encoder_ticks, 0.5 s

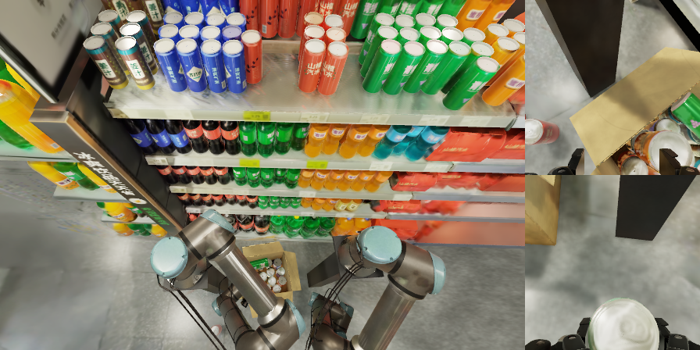R joints -120 38 76 -192 -99 -36, -229 -299 238, 26 3 -97, 11 -99 0, 57. L joints -52 25 101 -199 -94 -17, -68 131 356, 18 24 -96, 83 -56 1, 70. Camera -155 48 2001, 45 -3 -89, -6 -100 0
681,2485,2917,-140,921,1644,57,1457,2334,3198,-221,973,1857,70

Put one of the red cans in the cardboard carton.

455,2288,3268,-326,885,1382,17,1010,2363,3098,-161,920,1746,84
